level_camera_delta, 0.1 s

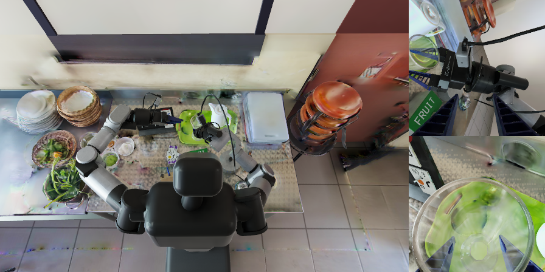R -20 1190 692, -47 59 65, 82 2 58, 59. L -106 1002 616, 96 26 12, 29 -90 -33, 47. Camera 1309, 1 88 47, 100 -2 0

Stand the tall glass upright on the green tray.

R500505500500500500471 L500500500500500500498
